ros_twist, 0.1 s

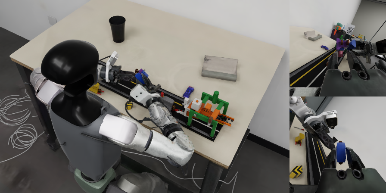R 293 -1 164, 53 83 18, 53 -49 69, 22. L 304 33 147, 44 -89 -5, -83 -43 36, 22. Camera -354 -464 923, 56 39 -73, 57 -82 0

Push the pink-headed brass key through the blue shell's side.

right_twist: {linear: {x: 0.004, y: -0.001, z: 0.005}, angular: {x: 0.00, y: 0.00, z: 0.00}}
right_gripper: {position: 0.000}
left_twist: {linear: {x: -0.054, y: 0.066, z: -0.045}, angular: {x: 0.02, y: 0.05, z: -0.03}}
left_gripper: {position: 0.023}
